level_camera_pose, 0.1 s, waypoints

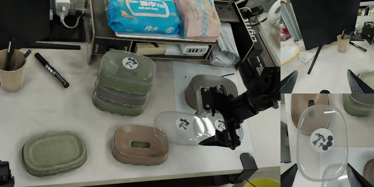R 309 703 492, -53 85 0, -2 -1 100, 82. L -195 629 319, -29 13 95, 96 4 29, 88. Camera 772, 17 76 62, 98 -21 0
R577676373447585500498499600082 L451657330471513595596504529088

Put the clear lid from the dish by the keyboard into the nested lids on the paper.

R589677376447585498495499600074
